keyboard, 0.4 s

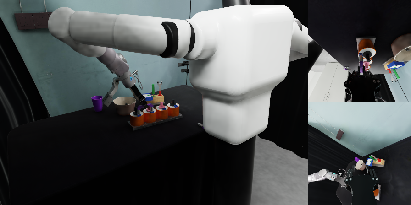R 152 273 1151, -92 16 35, 35 72 59, 49. L -49 411 946, 44 87 24, -46 -1 89, 12. Camera 525, 0 39 92, 100 1 0

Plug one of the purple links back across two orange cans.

L> f3 x12
